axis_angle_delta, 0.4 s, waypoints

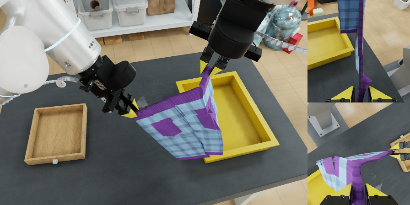R 500 -104 487, -1 23 -97, 53 82 19, 11. L 536 69 318, -29 -52 -80, -92 39 8, 12. Camera 166 82 862, 58 -11 -81, -19 -98 0

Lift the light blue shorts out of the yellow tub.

right position: -0.6 -0.3 -1.2; rotation: -0.22 0.27 -0.94 17.4; gripper: 0.0
left position: -1.3 0.6 0.9; rotation: 0.54 0.28 0.79 12.9; gripper: 0.0
